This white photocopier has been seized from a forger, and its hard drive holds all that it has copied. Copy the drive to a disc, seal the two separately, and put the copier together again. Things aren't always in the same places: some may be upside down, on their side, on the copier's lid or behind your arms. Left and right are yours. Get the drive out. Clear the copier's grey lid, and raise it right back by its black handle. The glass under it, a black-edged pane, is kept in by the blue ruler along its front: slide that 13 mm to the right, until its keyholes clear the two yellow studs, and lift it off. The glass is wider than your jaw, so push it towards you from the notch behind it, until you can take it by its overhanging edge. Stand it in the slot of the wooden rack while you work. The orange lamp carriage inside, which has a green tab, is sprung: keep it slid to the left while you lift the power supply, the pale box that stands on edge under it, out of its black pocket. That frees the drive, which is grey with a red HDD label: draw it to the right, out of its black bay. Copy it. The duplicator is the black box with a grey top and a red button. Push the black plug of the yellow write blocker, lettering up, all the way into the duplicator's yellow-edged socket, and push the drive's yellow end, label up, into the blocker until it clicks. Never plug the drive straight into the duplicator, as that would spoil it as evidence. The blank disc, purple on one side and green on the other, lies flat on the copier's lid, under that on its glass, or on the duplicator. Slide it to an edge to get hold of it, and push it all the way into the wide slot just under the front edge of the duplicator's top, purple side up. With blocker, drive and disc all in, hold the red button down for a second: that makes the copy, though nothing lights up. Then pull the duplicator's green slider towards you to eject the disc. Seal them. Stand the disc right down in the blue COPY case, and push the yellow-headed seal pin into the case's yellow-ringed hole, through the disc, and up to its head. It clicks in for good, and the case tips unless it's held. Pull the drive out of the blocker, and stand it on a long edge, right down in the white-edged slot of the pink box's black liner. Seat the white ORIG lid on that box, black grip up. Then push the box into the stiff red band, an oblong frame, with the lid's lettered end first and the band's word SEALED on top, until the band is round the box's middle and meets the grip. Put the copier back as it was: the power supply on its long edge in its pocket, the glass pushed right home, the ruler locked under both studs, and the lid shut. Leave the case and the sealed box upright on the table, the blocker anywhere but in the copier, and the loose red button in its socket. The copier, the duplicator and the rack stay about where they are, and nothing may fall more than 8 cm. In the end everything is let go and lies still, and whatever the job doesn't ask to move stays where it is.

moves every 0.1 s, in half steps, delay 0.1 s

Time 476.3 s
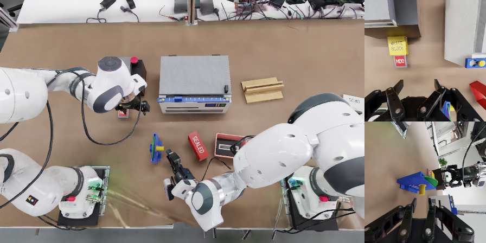C571 R479717290451539578501411546035e578598276 L440711336496600493600504494085e388566270

R496506499 L442532566522504498500
R496506499 L452526549516504499500
R496506499 L450526550518504497500
R496506499 L451528554520502496500
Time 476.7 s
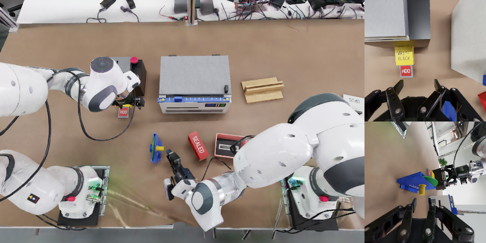C571 R479717290451539578501411546035e578598276 L433715345497600501600503495085e389567274

R496506499 L450528558522502496500
R495504497 L447534555520502496500
R495504497 L452536549518500497500
R496504499 L460534541516500498500
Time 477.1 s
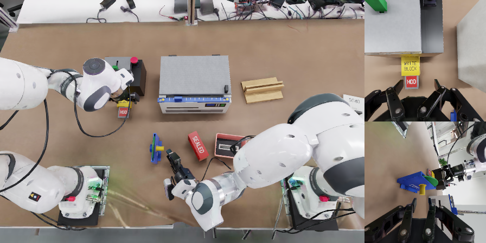C571 R479717290451539578501411546035e578598276 L426719355499599511600502496085e389568279

R496504499 L469532530514500498500
R496502501 L477528521512498497500
L484522515510498497500
L487518512510498497500
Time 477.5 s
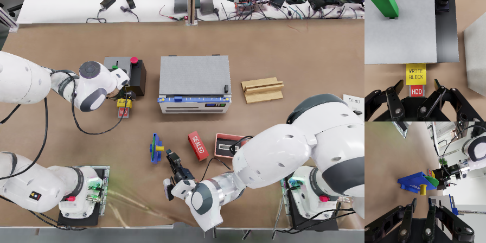C571 R479717290451539578501411546035e578598276 L420723361499599516600502496085e390570286

L492510509508500498500
L495508505508500498500
L497508505506500498500
L500508506507500496500
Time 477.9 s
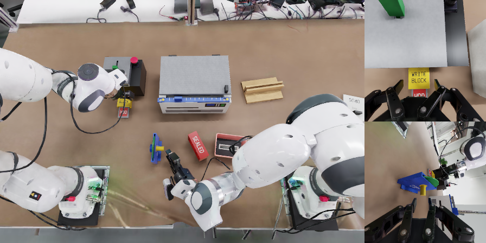C571 R479717290451539578501411546035e578598276 L418726363499598519600501497085e391572289

L500510506507500496500
L503508503505500496500
L504506501
L508502498
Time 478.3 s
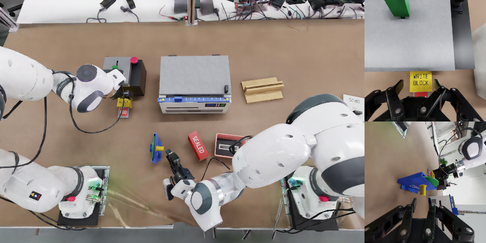C571 R479717290451539578501411546035e578598276 L416727364500598520600501498085e391572290

L510498499
L510496499
L510496499
L508498498
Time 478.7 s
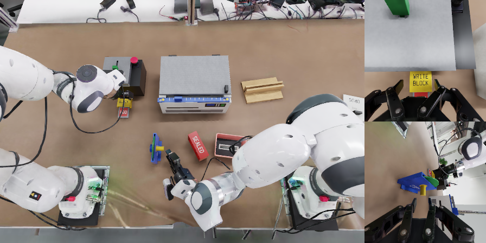C571 R479717290451539578501411546035e578598276 L416727364500598521600500497085e391573291

L505500496
L503500495
L500502494
L498500494
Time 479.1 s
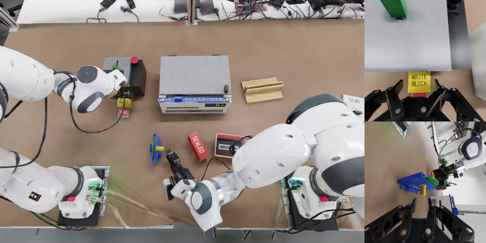C571 R479717290451539578501411546035e578598276 L417727364501598522600500497085e391573291

L498500494
L499500496
hold
hold
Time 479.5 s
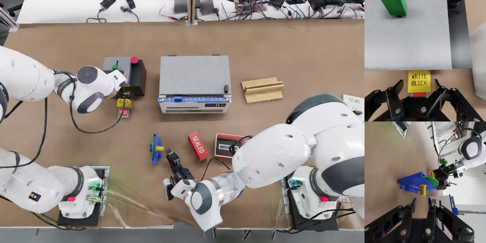C571 R479717290451539578501411546035e578598276 L417727364501598522600500497085e391573291

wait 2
L498504501
L499510502
L499516504
L499522504
L500526506
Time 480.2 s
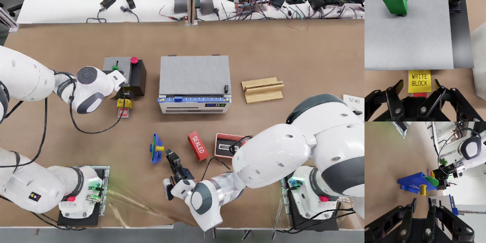C571 R479717290451539578501411546035e578598276 L417728364501598522600500497085e392573291

L502528508
L503526510
L502526514
L502518516
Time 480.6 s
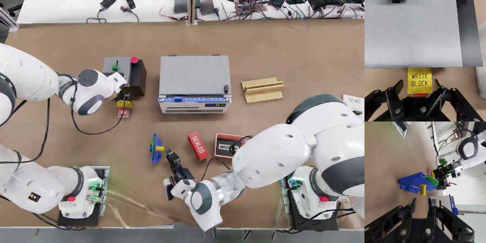C571 R479717290451539578501411546035e578598276 L417731363501598522600499497085e393574294

L503518518
L504520520501500504500
L505516519
L505520519
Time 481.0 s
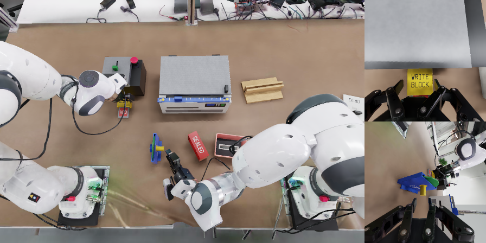C571 R479717290451539578501411546035e578598276 L416733363501598522600500498085e395576296

L505522519
L503518518
L501514518
L502510516
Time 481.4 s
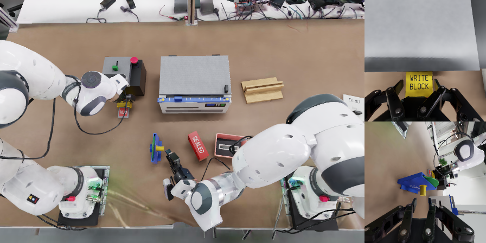C571 R479717290451539577501411546035e578598276 L417735364500598522600500497085e397577297

L502506516
L502504516
L502504516
L504504513
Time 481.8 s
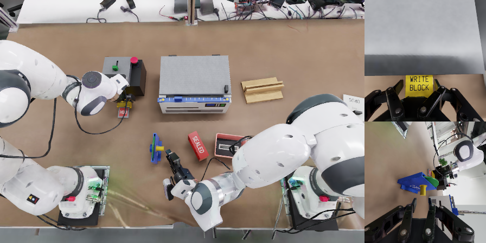C571 R479717290451539577501411546035e578598276 L417736365500598522600500497085e397578298

L502506508
L501504502
L500502500
L498500499
